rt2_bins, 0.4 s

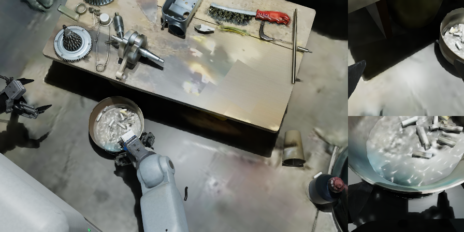R 319 22 44, 17 54 -83, 96 -29 1, 101. L 274 306 195, 71 -22 -67, -29 -96 0, 101. Camera 155 -278 1476, 22 16 -96, 58 -82 0

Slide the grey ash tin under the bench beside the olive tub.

0 122 156 128 133 128 72 0 128 128 128 128 128 128 0
